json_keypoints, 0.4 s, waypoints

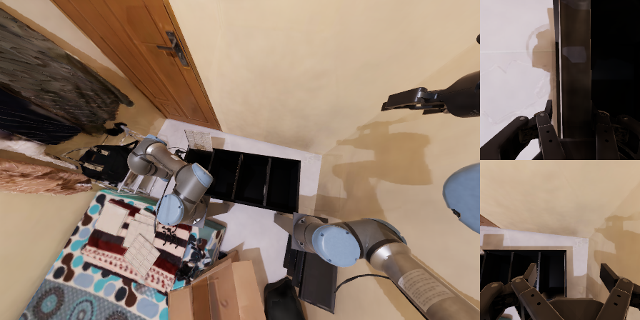R 374 -362 1275, 49 1 -87, -1 -100 -1, 88. L 397 767 274, 18 -4 -98, -2 -100 3, 49. Camera 71 -20 1598, 31 15 -94, 18 -98 -10
{"right": {"points": [316.0, -362.9, 1380.2, 374.6, -308.5, 1275.8, 374.0, -416.0, 1274.8]}, "left": {"points": [374.9, 771.6, 391.8, 396.1, 732.9, 275.1, 397.4, 801.5, 272.7]}}

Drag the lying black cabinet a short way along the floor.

{"left": {"points": [368.1, 770.0, 401.8, 389.8, 728.6, 286.1, 387.5, 796.5, 281.5]}}
